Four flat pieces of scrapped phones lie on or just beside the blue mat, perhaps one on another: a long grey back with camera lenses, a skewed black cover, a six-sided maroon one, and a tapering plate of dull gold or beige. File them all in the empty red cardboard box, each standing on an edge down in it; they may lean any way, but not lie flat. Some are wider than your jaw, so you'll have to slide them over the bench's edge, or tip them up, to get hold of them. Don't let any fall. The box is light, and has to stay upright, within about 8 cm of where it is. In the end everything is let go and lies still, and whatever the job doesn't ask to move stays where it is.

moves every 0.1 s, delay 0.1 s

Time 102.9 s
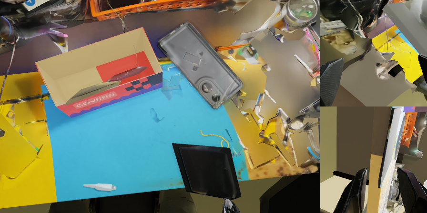C579 R546710242478533592487406531034e577655207 L413650258539560570589497454082e422636192

R497501490498498501500
R497501490498498501500
R498500493
R498501495
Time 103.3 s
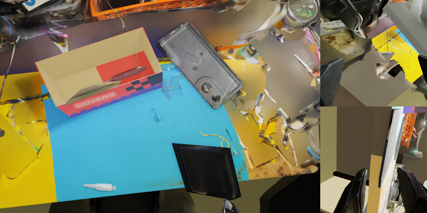C579 R546710241477533592488406531034e577655206 L413650258539560570589497454082e422636192

R499500496
R500500498
hold
hold
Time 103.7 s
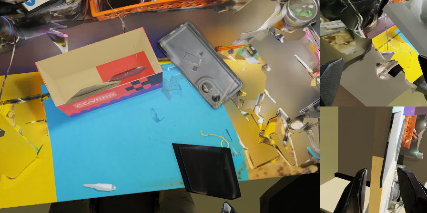C579 R545710240476534591488406532034e577655206 L413650258539560570589497454082e422636192

hold
R500501506500500500494
R499501512499500500494
R498502516
R498501512
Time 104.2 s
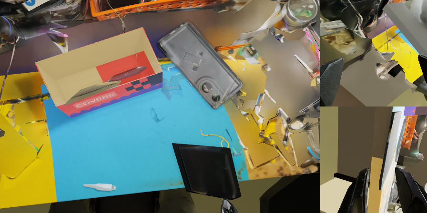C579 R545711242475534591488406532029e577655207 L413650258539560570589497454082e422636192

R499502513
R499502516
R499502519
R500501514
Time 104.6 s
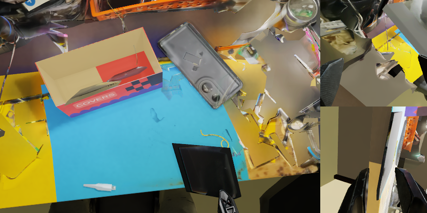C579 R544711246474535590487406532029e577655209 L413650258539560570589497454082e422636192

R501500508500501500471
R501500504500501500471
R501499504501501500486
R502505502498501499492
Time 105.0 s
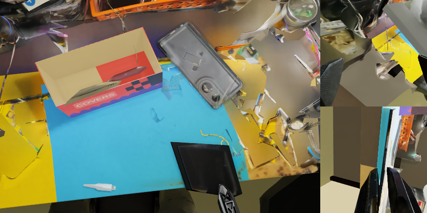C579 R544710249474531592489405529009e577655210 L413650258539560570589497454082e422636192

R502505501498501499492
R502505501497501499493
R501491501
R501478501
